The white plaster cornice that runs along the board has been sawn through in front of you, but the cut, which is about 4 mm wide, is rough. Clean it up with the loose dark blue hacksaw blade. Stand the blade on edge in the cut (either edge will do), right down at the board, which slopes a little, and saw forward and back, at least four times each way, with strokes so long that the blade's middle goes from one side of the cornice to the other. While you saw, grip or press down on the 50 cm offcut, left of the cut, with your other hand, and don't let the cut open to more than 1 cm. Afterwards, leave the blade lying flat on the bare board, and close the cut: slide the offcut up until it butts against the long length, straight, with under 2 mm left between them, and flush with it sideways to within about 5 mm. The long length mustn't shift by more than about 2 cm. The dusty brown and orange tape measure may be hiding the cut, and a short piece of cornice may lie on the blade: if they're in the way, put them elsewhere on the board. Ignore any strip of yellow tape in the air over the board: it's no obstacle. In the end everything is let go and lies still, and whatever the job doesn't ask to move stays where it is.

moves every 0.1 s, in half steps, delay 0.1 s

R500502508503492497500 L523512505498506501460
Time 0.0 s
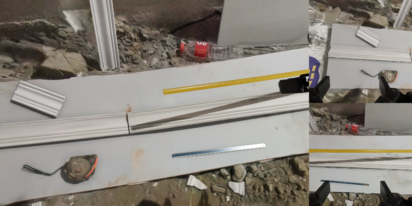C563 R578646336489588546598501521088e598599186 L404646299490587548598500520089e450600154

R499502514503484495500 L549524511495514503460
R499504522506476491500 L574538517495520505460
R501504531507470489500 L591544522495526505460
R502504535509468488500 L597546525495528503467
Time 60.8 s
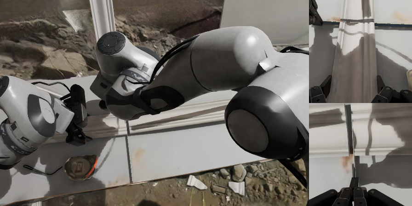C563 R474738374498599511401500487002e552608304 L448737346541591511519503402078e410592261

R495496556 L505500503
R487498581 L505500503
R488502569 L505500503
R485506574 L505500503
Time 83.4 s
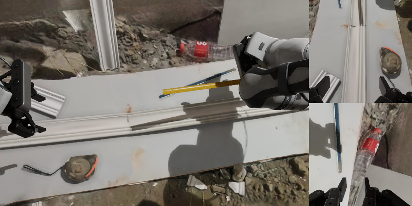C563 R571715404478579556469439573041e606590293 L427695337542590511518504402089e432574232

R512462460485500494540
R511472462487500495534
R510476465489500495525
R510478467489500495515
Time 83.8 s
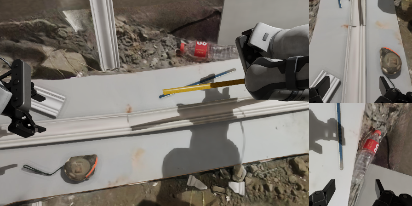C563 R572709402478583552468444576078e605585286 L427695337542590511518504402089e432574232

R509478469489500495506
R509476471489500493500
R508476473491502494500
R507480477493502494500
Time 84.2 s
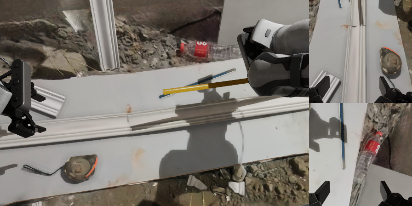C563 R572706400478585549466447578089e605583283 L427695337542590511518504402089e432574232

R507486479493502496500
R507492481495502497500
R508494481495502497500
R508496483
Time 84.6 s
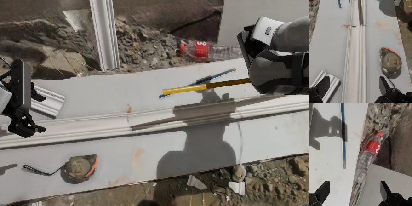C563 R572705400479585548466448578089e604582281 L427695337542590511518504402089e432574232

R506494483
R506494485
R506494485
R506494485
R506494485
R506494485
R508494485
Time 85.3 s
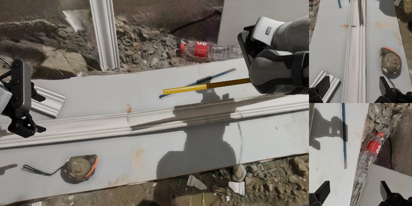C563 R573705400479586547466448579089e604582281 L427695337542590511518504402089e432574232

R507496487
R504500491
R502502492
R499504494
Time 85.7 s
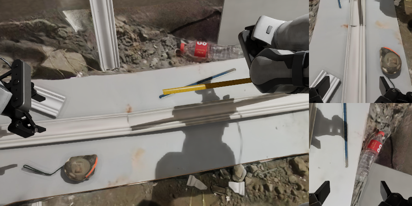C563 R573703399480586546465450579089e603581279 L427695337542590511517504402089e432574232

R499504494
R499502494
R499502494
R501502494
R501502494
R501502496
R501502496
R499502496
R499502496
R501502496
R499502496
R501502496
R499502496
R501502496
R501502496
R501502496
R501502496
R501502496
R499502496
R499502496
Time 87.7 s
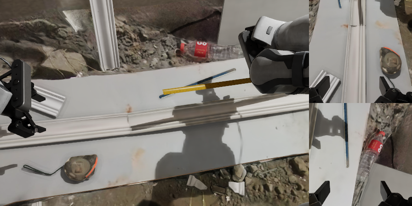C563 R573704398480587546466450580089e603581279 L426695337542590511518504402089e432574232

done
